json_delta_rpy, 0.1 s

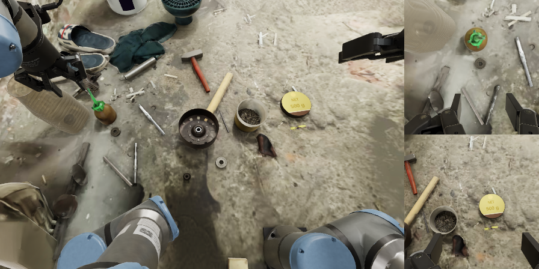R 375 -309 417, 49 3 -87, 3 -100 -2, 87. L 397 340 280, 2 1 -100, 36 -93 0, 52. Camera 77 2 745, 39 0 -92, 0 -100 0

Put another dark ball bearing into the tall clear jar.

{"left": {"position": {"x": -7.6, "y": -25.4, "z": -6.8}, "rotation": {"roll": 0.1, "pitch": -0.3, "yaw": 0.1}, "grip": 0.59}}
